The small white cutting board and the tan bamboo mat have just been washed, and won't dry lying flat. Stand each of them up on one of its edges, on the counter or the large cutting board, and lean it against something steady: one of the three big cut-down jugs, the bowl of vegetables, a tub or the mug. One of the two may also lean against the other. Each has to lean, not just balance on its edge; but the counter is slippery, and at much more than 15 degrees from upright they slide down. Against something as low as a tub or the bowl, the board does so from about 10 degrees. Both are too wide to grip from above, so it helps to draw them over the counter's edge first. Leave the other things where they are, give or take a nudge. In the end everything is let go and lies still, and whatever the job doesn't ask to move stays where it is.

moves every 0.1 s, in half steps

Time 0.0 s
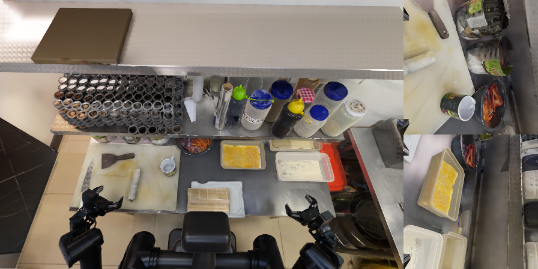C562 R608747296465529589593502536106e575764193 L396744304535557575590503456107e398754203

R476508505496494492494
R455518511491488484494
R417530519487478475483
R393540524482472467486e541450452
R377544525480468463478e570440458
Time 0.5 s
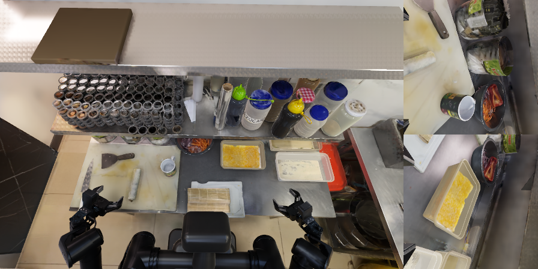C562 R592753301461545581586487549088e581758189 L396744304535557575590503456107e398754203

R377550521476468463485
R375548521478468465479
R375542523480466463485
R373542521478464463479
R373536525482462463485
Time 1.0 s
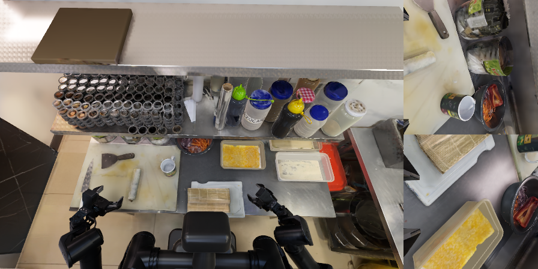C562 R562767307462572558566477572058e610746205 L396744304535557575590503456107e398754203

R387534526482462457479
R388524534486464457485
R376530543483462453479e488390853
R376536545481458439485e437360876
R370542545478452423479e379330885
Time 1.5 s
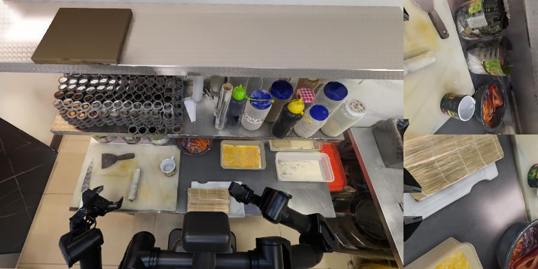C562 R537775310459581542548480585028e616741251 L396744304535557575590503456107e398754203

R363546550475446411485e321306883
R363550556476440397482e268280866
R367554566480436387488e220254828
R406548571490442388486e226258764
R442540577500452396493e248274694
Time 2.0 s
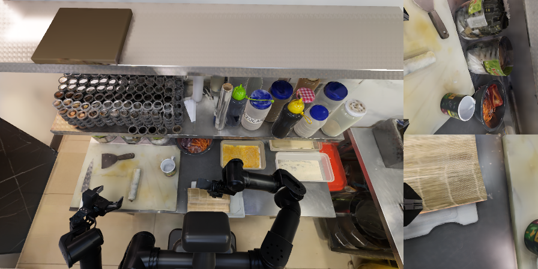C562 R507784311473596513515491598000e592728293 L396744304535557575590503456107e398754203

R490522579511470417500e314320617
R514500565515486449500e393384552
R510490533511496483500
R504498506
hold
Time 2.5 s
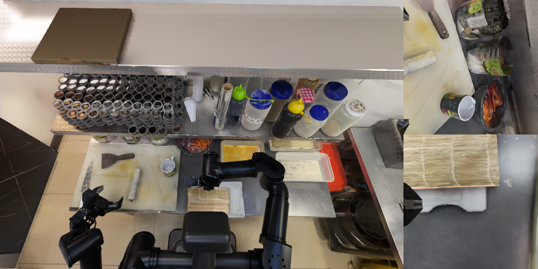C562 R508786320500598518502482598000e571708306 L396744304535557575590503456107e398754203

hold
hold
R502516500
R504532502
R506552496
R508560496e502502500
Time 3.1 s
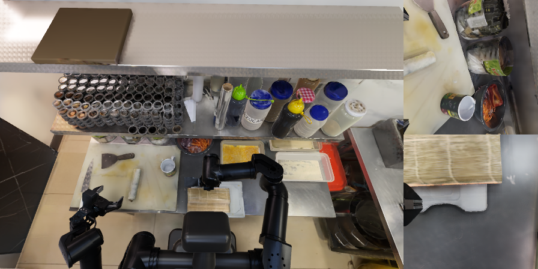C562 R508793321499598518502482598000e571710306 L396744304535557575590503456107e398754203

R508546494e498482502
R512520503
R503504486
R500502462
R498502434e494480502
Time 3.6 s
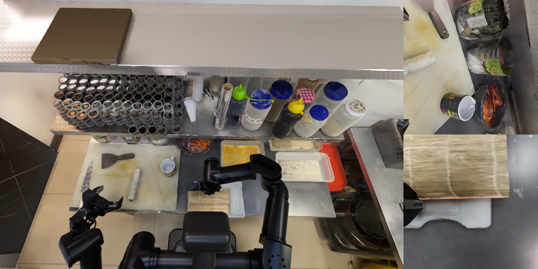C562 R508797315500598518502482598000e571709306 L396744304535557575590503456107e398754203

R498502420e492474504
R505500442
R502500460
R501500480
R500500492
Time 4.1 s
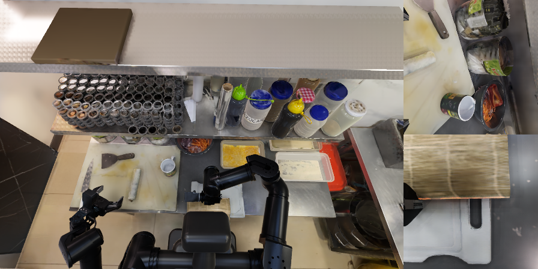C562 R508797304500598518502482598000e570706306 L396744304535557575590503456107e398754203

hold
hold
R500476506506498502500
R499452510512494505500
R509438510525486511500
R518434503533480516500
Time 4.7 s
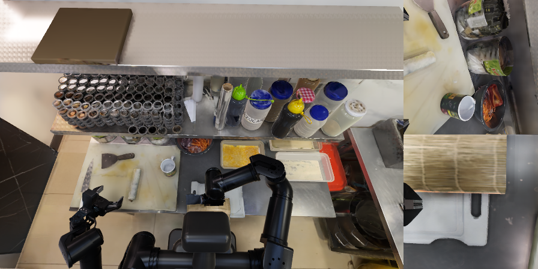C562 R509788305494595530496470595000e575702305 L396744304535557575590503456107e398754203

R535454486535474518500
R545472475539470520500
R552486463537468520500
R554490457533468520500e609522442
R556490455533470520500e614508424
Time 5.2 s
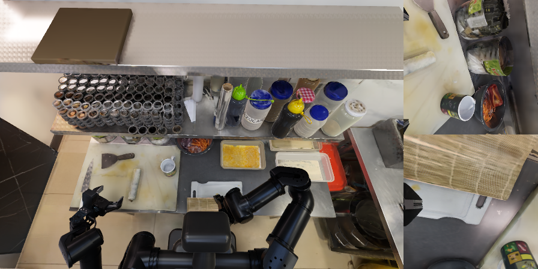C562 R519780301464574557481435573000e597703295 L396744304535557575590503456107e398754203

R560490455533472516500
R559490449535472518514
R561488441539470520505e480392505
R564488424547472519500e469468524
R567492404551476519500e483556517
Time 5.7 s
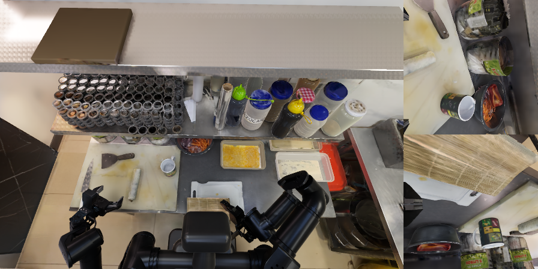C562 R527774291439541569484409539001e606699288 L396744304535557575590503456107e398754203

R551508371545484516507
R528528356531494512508
R506524351529502520510
R509526343531506520507e542686315
R487552383523506515517e508642351
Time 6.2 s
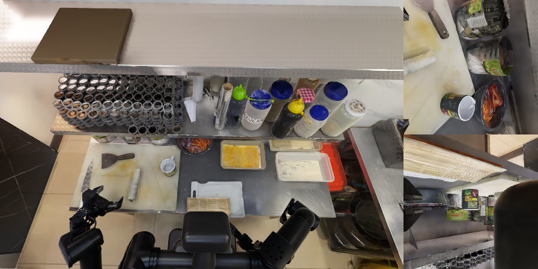C562 R530776264433503574498400502013e611737270 L396744304535557575590503456107e398754203

R468580422510504505514e482608395
R450590473500502502522
R440588507498500502516
R453566517500500500515
R469542512502502500508e487524477
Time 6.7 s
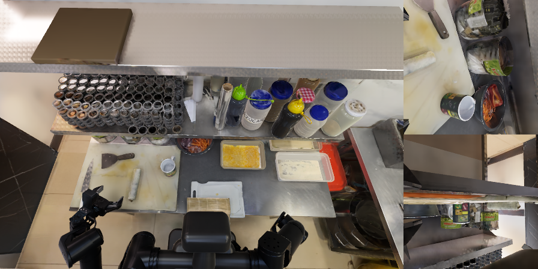C562 R519795260433500575500400500040e604755258 L396744304535557575590503456107e398754203

R486522505500502500505e501510476
R500510498
R502502498
hold
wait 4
R501502514500500500496
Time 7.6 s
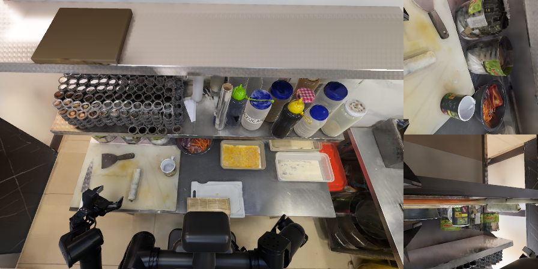C562 R518797261434501575500400501042e604755255 L396744304535557575590503456107e398754203

R502502528
R501500548502500500487
R501498560502500500489e521472517
R501496552502500500489e520476507
R506498538502502500494
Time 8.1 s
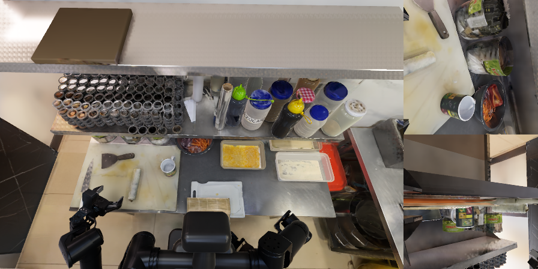C562 R518797271434500575500400501028e607751258 L396744304535557575590503456107e398754203

R503498520502500500470
R500500508500500500473
R500502500500500500484
R500500500500500500494
R500500500500500500495
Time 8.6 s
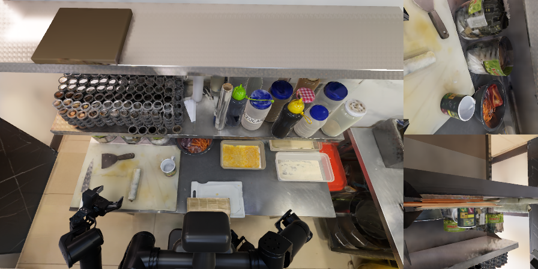C562 R518797273434500575500400500005e609748259 L396744304535557575590503456107e398754203

R500498500500500500495
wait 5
R508478504492500500495
R516456507484500501495
R556448531482500501495
R593452551482500501495
R618458569482502497495e608308424
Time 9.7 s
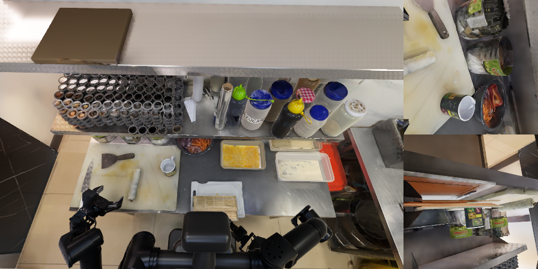C562 R530789276432513572501402518005e621729256 L396744304535557575590503456107e398754203

R623460579482504497495e585330159
R619460581482506499495e534384136
R604468564486506495495e495432202
R626464565479502491495e471438277
R644458572467504492495e468442360
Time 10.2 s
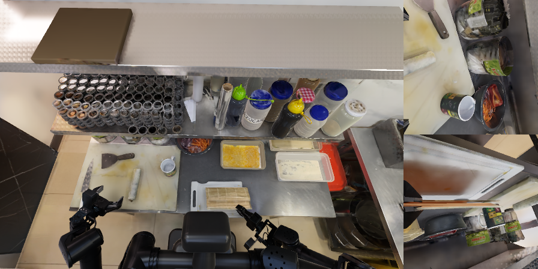C562 R550782290432527568503408539005e629707213 L396744304535557575590503456107e398754203

R643450580460504494495e480450435
R608450576462502494495
R580458568458500496495
R560460565456500498495
R550464563456500498495
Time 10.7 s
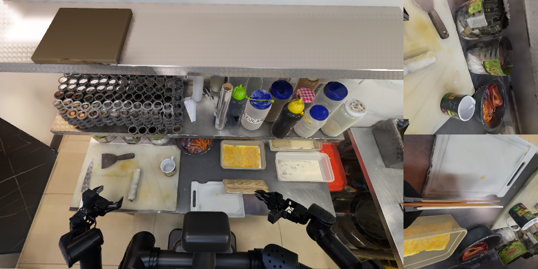C562 R572772306433554551503433574005e629700210 L396744304535557575590503456107e398754203

R536468562454498499495
R530472562454498499495
R520476563454498501495
R515480561454500501495
R510486564456500500495
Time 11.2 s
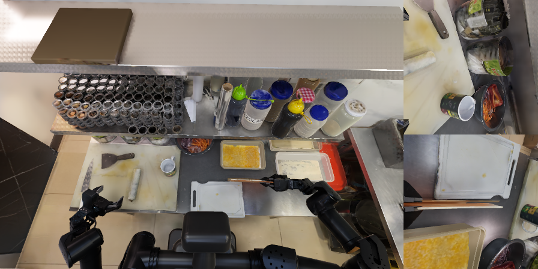C562 R579768320433571521503474596005e632702228 L396744304535557575590503456107e398754203

R506488564456498500495
R501494562454498503495
R499498562454500503495
R499502548466500500495
R498500536480500501495
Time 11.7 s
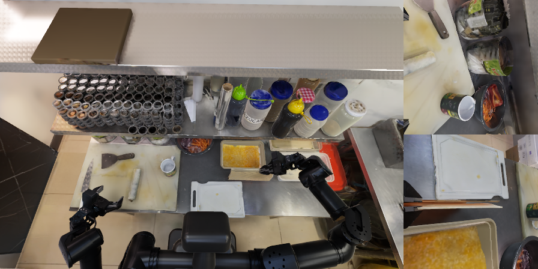C562 R580768332432573494503511599005e629706252 L396744304535557575590503456107e398754203

R499498520490500501495e491516527
R500498508e496514508
hold
R500506496
R500500500
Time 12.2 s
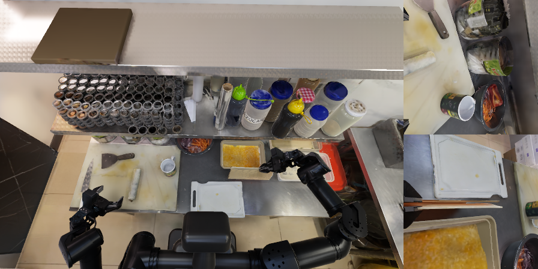C562 R580767333432572492503514599005e628708256 L396744304535557575590503456107e398754203

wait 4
R501506510
R501512518
R499522526
R500528528
R499524518
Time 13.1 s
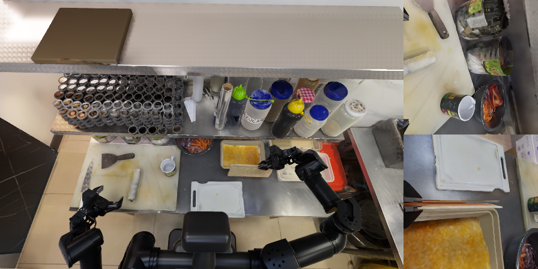C562 R580771339432572492503514599005e626710260 L396744304535557575590503456107e398754203

R500516506
R500510502
R502506500
R502506500
R502506500
R502506500
R502506500
R502504500
R502504500
R502504498
R502504498
R502504498
R502504498
R502504498
R502504498500500500514
R502504498500500500514
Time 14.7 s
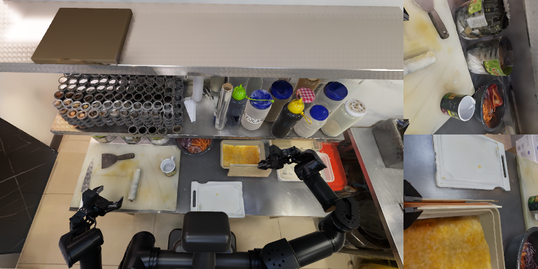C562 R580773339431572492503514599011e626710261 L396744304535557575590503456107e398754203

R502504496500500500511
R500496500
R498494502
R496494502
R496496502
R498482502
R498470504
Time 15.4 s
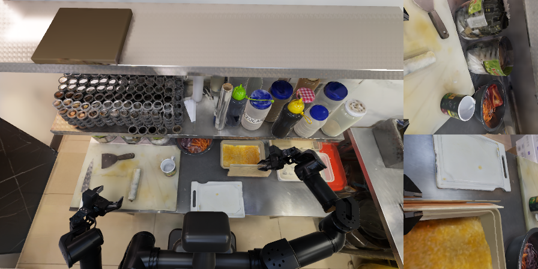C562 R580772339431572492503514599017e626710260 L396744304535557575590503456107e398754203

R502450504502500500508
R504438502504500500509
R520448469520500499519
R532464436534500500515
R549480407538502498524
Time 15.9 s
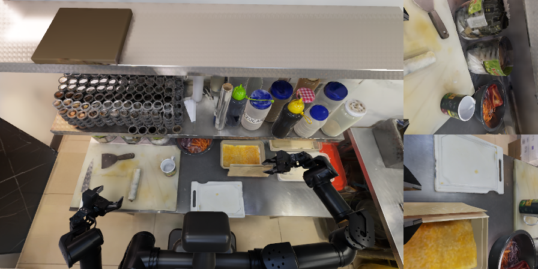C562 R583760332431573504502496600039e630705246 L396744304535557575590503456107e398754203

R550486399540502498517
R541494418530502498517
R531500440518504499509
R512502471508502500505
R505504488e499486490
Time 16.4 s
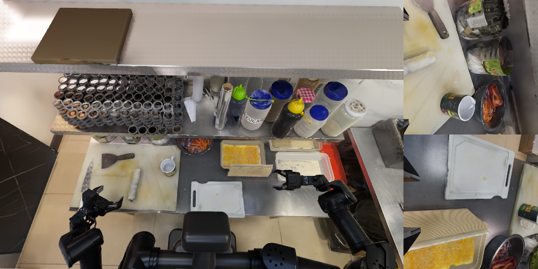C562 R590758318432571520503475597058e632699224 L396744304535557575590503456107e398754203

R500504498e500490502
R502506496
R502504498
hold
hold
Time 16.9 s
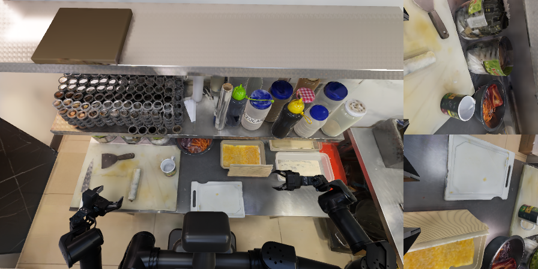C562 R590758317432571520503476597058e632698225 L396744304535557575590503456107e398754203

R478506499500502492495
R454512501497502486495
R410516499497500478485
R384522501498502470488
R364518498498500468481
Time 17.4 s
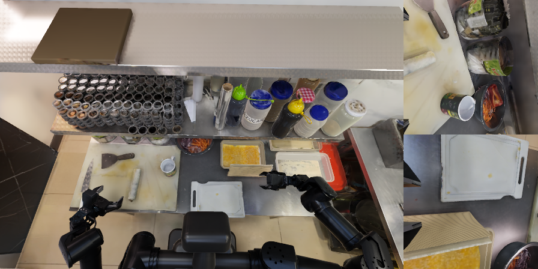C562 R574764318449584521505479598043e631699231 L396744304535557575590503456107e398754203

R366518498498500468487
R364518500498496470480
R362518500498496470486
R362520504500496472482
R364524506500496472488e375580705
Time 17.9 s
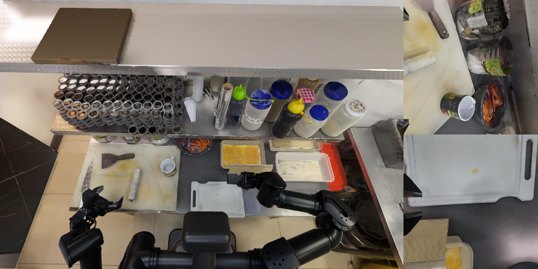C562 R546770320478595521504480598016e621710268 L396744304535557575590503456107e398754203

R375538517499496474488e360528682
R383556521495498480493
R415560555499502474495e361448622
R420566569500502472500e352470602
R443550551501500480496
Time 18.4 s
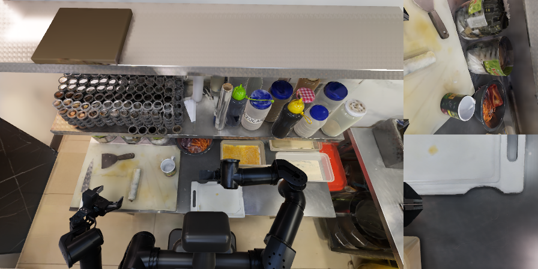C562 R523785329497598518501482598001e591710299 L396744304535557575590503456107e398754203

R466536528499500490500
R483518513
R494508502e486490507
R498500500e494488504
hold
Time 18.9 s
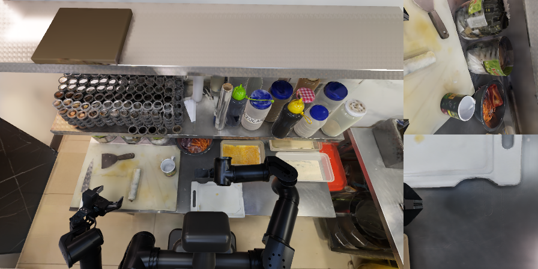C562 R521788331500598517501483598000e584710302 L396744304535557575590503456107e398754203

hold
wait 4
R500518500
R502534498
R504552494
R504558496e492508502
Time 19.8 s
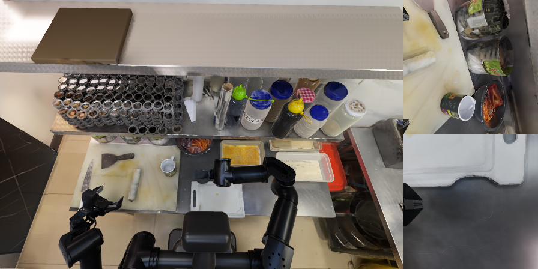C562 R520795331499598518501482598000e583712302 L396744304535557575590503456107e398754203

R504544496e490494505
R510520499
R503504480
R502502456
R497502446e502506498
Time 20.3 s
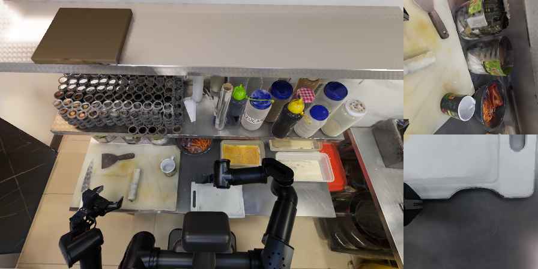C562 R521800326500598518501482598000e583714302 L396744304535557575590503456107e398754203

R497502448e500498500
R503500474
R501500490
hold
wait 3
R500476502506498502500
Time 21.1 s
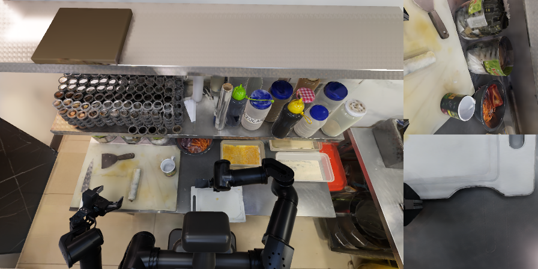C562 R521799321500598518501482598000e585713301 L396744304535557575590503456107e398754203

R498452508512496503500
R502436506525488511500
R508432500535482514500e557450479
R519452477541476516500e574458464
R530470466545472516500
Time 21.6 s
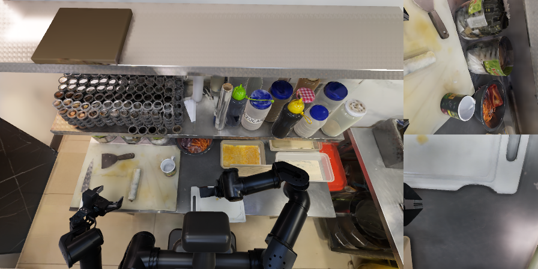C562 R522786320484588544490454588000e596706295 L396744304535557575590503456107e398754203

R535484448541472518500
R535488442539472518500
R537488440539474518500
R538490436537474516500
R538496426535478514514e541464450
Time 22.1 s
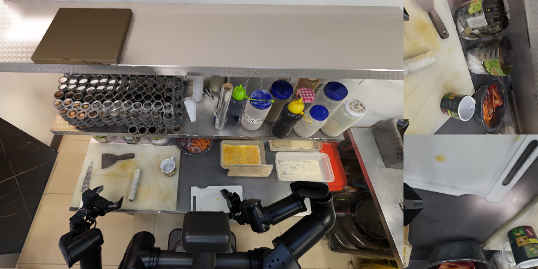C562 R528780308456560567482421559001e616705279 L396744304535557575590503456107e398754203

R538496420539480514506
R534502400539484514505
R530512386533488510500
R517520367529490512505
R512524357529494512505
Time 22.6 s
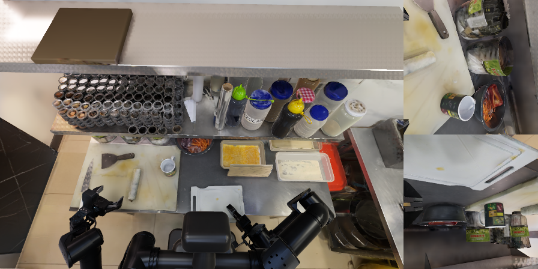C562 R534776285442521578491402519006e616718274 L396744304535557575590503456107e398754203

R509528345525496513507
R507524343527496517505
R490548390517498511514
R476574437506500504512
R455580486506500504523e471564452
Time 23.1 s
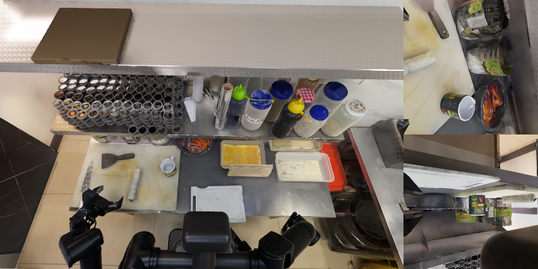C562 R531787261439501579500400501023e613746256 L396744304535557575590503456107e398754203

R448590507502500502517e468556464
R461570510500500500517
R470546508500500500509
R484522505500500500505
R494506502e503502488
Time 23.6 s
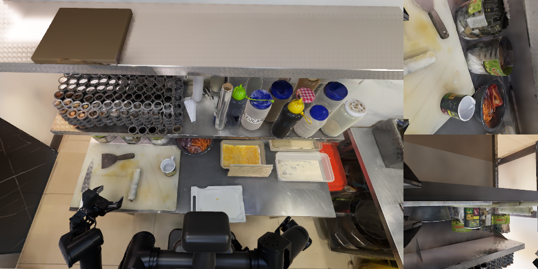C562 R524800263439500579500400500043e607754252 L396744304535557575590503456107e398754203

Re507498488
R504504500
hold
hold
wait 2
R499498516502500502496
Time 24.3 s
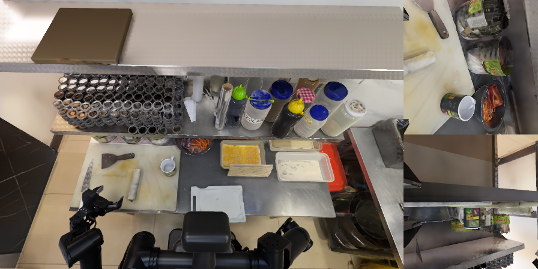C562 R524800263439500579500400500042e608754251 L396744304535557575590503456107e398754203

R500500530
R501500554500500500487
R500500570500500498489e519472517
R499496560502500500489e518476507
R506498540502502500494
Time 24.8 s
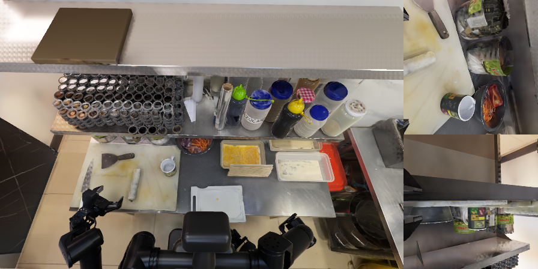C562 R524800275439500579501400500028e610750254 L396744304535557575590503456107e398754203

R503500518502500498471
R500500508500500498473
R500500500500500500484
R500500498500500500493
R500500498500500500493
R500500498500500500493
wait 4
R502474500492500500493
